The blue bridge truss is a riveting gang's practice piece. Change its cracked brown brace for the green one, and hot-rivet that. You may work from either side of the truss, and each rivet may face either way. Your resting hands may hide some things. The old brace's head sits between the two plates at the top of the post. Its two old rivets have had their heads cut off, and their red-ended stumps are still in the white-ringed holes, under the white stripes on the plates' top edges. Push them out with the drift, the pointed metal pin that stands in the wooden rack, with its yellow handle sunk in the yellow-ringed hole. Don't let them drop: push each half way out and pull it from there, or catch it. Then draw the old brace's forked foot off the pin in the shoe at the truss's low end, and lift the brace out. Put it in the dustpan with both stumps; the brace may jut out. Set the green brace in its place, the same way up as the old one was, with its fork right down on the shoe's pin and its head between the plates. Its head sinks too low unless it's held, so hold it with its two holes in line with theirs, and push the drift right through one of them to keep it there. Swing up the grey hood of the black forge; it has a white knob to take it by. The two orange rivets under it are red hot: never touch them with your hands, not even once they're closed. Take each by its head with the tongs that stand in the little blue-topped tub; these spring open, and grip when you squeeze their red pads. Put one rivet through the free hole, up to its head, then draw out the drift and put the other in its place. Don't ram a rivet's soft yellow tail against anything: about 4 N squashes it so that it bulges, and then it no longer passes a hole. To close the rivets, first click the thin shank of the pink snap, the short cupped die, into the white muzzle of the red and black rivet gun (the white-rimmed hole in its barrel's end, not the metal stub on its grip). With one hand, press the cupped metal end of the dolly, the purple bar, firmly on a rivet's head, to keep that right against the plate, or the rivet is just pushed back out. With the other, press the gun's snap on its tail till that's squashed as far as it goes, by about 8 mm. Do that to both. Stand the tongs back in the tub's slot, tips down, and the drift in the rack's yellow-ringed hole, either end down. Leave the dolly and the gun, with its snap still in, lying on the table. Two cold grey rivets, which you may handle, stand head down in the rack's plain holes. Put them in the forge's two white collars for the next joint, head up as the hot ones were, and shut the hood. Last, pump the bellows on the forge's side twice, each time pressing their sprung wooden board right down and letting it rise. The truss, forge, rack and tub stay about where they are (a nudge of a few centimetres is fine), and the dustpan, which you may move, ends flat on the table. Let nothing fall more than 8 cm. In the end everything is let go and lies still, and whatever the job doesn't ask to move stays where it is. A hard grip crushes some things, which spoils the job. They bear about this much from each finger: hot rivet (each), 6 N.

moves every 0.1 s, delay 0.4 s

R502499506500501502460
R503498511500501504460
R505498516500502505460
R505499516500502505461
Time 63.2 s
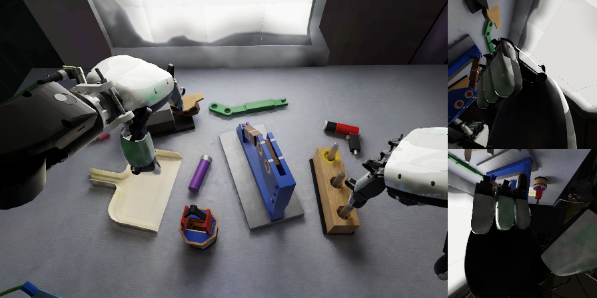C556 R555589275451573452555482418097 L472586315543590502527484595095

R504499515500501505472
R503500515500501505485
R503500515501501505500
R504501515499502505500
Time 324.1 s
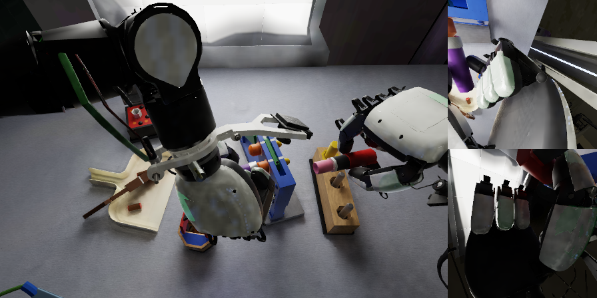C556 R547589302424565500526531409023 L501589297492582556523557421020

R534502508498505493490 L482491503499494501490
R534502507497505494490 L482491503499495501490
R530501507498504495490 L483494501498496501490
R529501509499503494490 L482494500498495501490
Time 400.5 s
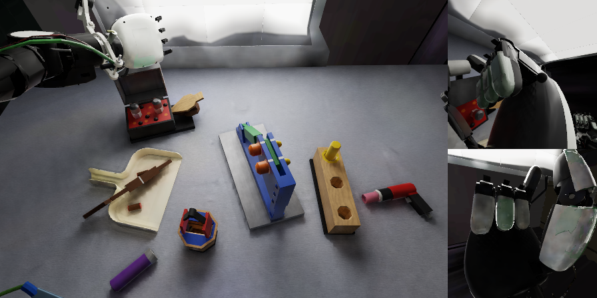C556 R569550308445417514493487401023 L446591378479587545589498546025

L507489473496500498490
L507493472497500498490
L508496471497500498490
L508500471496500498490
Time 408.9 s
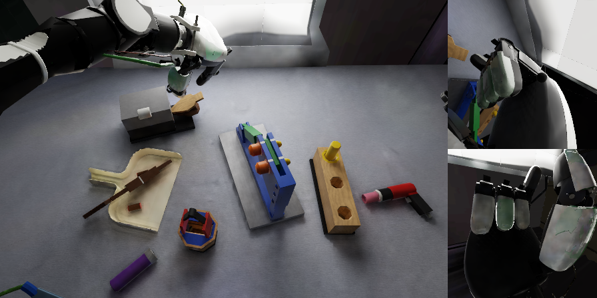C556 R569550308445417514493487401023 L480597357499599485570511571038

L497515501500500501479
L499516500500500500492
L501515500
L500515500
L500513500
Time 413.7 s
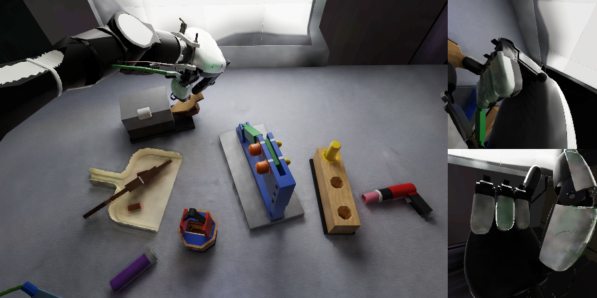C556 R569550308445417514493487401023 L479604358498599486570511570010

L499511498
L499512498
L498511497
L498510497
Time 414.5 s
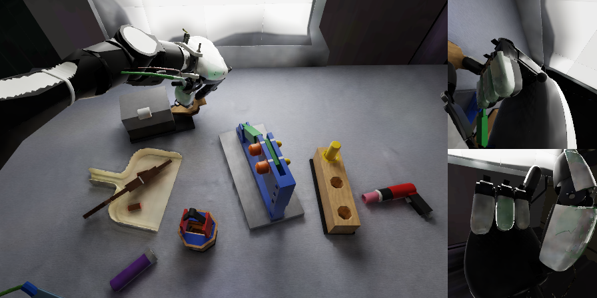C556 R569550308445417514493487401023 L480609358500599487570510571010

L497507497
L497507497
L497506497
L498506497
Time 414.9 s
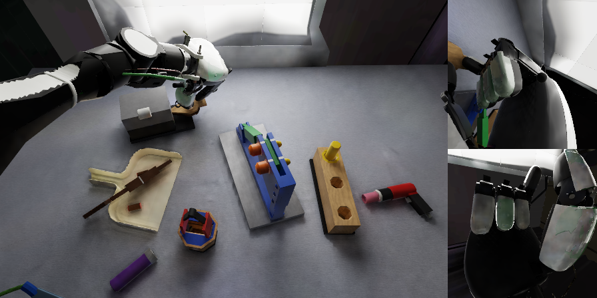C556 R569550308445417514493487401023 L480610359500599487570510571010

L498505498
L498498497499500501519
L498491497499500501519
L499485498499500501514
L502481499500500500510
L504472499501502499507
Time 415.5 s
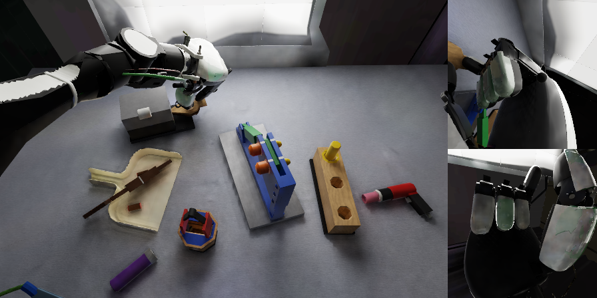C556 R569550308445417514493487401023 L480610358500599486570510571010

L503464499501502499506
L498454495500503498505
L493446493501505498505
L481445488502505498500
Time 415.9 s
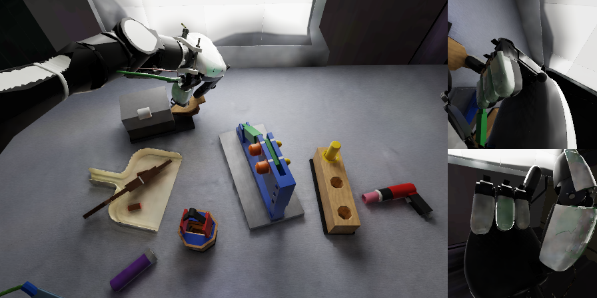C556 R569550308445417514493487401023 L478606357497599485569513572021

L470448486502505499500
L464461482501504499500
L463472482501503499500
L466479483501503499500
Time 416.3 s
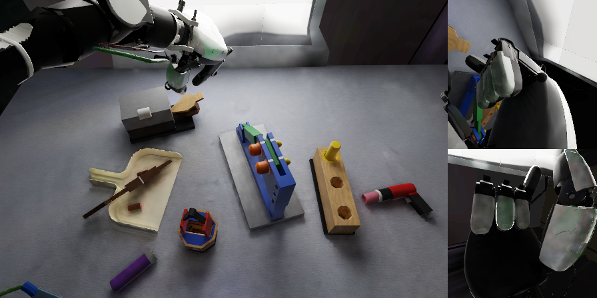C556 R569550308445417514493487401023 L479592354496599484573514567022

L466484482501503499500
L467487481501503498500
L468490482
L476493488500500499500
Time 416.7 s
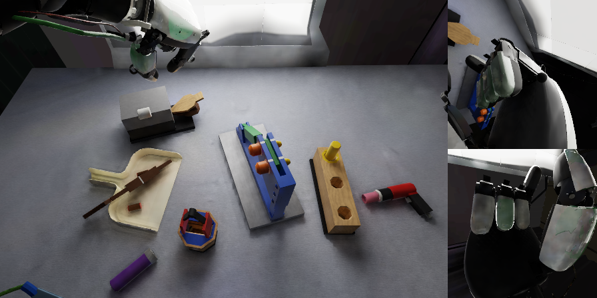C556 R569550308445417514493487401023 L468579348495599485578514562022

L481493491
L485493491501501499500
L488493491501502498500
L489494492
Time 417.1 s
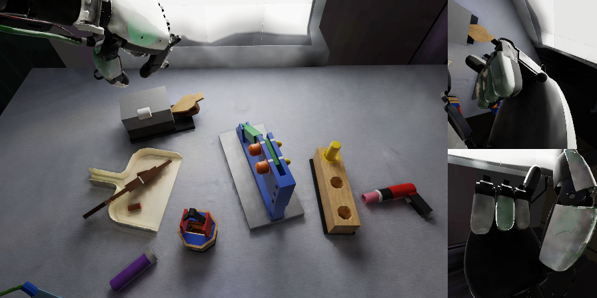C556 R569550308445417514493487401023 L457576341494599485580513558022

L489495494500500499500
L491495495
L494495496501501499500
L495495496
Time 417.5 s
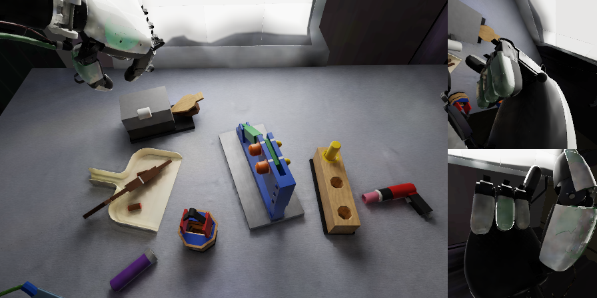C556 R569550308445417514493487401023 L452575338494599486582513556022

L494495496
L495495497500501498500
L498496499
L500497500
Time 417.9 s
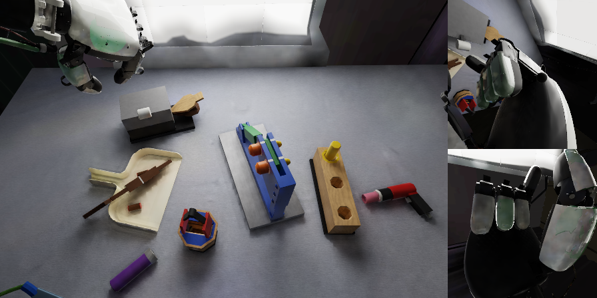C556 R569550308445417514493487401023 L448574336493599486582514556022

L500497501
L501497501
L501497501
L501497501
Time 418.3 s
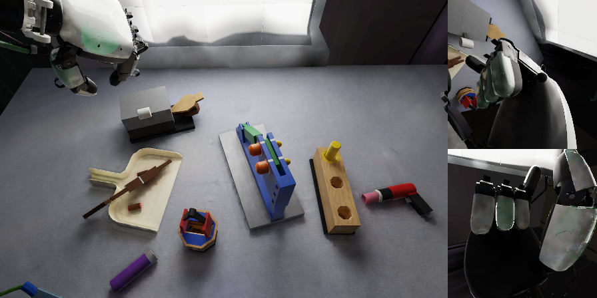C556 R569550308445417514493487401024 L447574334494599485583513554022

hold
hold
hold
hold
hold
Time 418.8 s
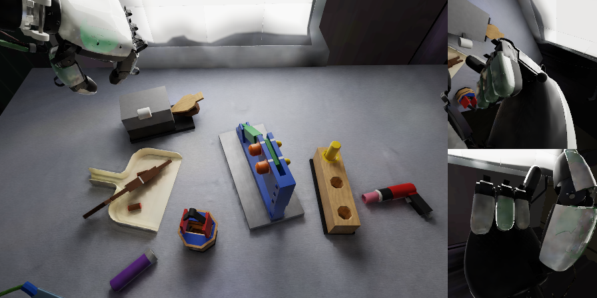C556 R569550308445417514493487401024 L447573334495599485583512554022

hold
hold
hold
hold
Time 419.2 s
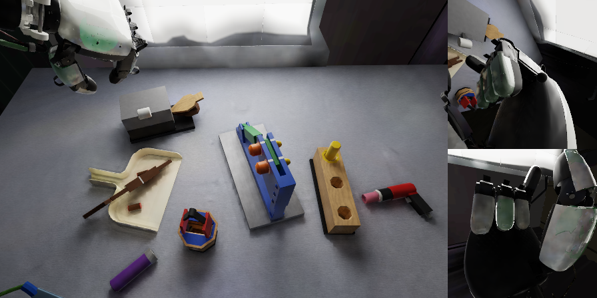C556 R569550308445417514493487401024 L447573335495599486583512554022

hold
hold
hold
hold
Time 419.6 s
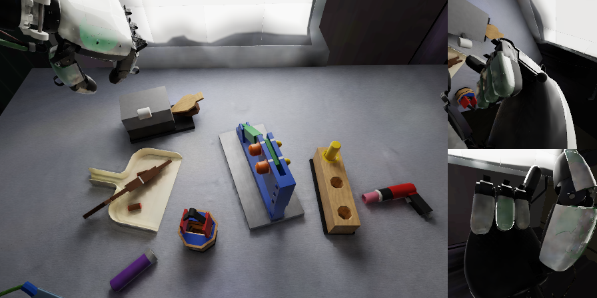C556 R569550308445417514493487401024 L447573335495599486583512554022

hold
hold
hold
hold
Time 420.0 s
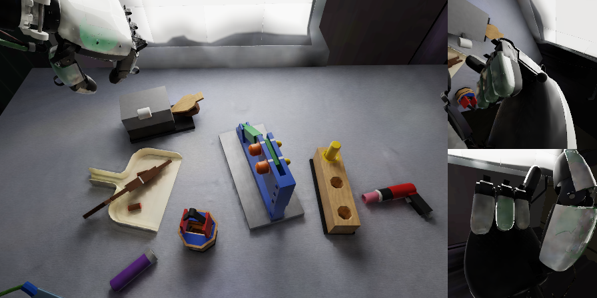C556 R569550308445417514493487401024 L447573335495599486583512554022

done
